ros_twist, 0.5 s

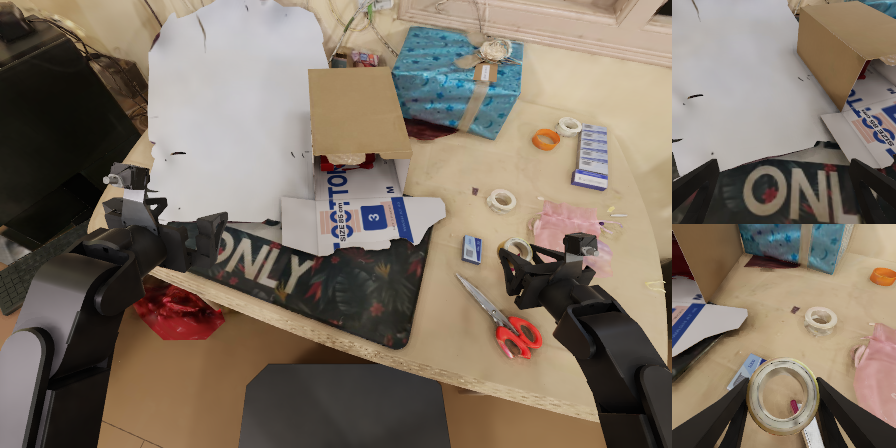R 431 -292 76, 89 13 -43, 15 -99 0, 50. L 455 242 172, 84 -22 -50, -25 -97 0, 99. Base. Camera 218 27 552, 49 0 -87, 0 -100 0

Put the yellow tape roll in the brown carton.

right_twist: {linear: {x: 0.081, y: 0.265, z: 0.017}, angular: {x: 0.04, y: -0.28, z: 0.21}}
right_gripper: {position: 0.007}
left_twist: {linear: {x: 0.000, y: 0.000, z: 0.000}, angular: {x: 0.00, y: 0.00, z: 0.00}}
left_gripper: {position: 0.099}
cmd_vel: {linear: {x: 0.000, y: 0.000}, angular: {z: 0.000}}
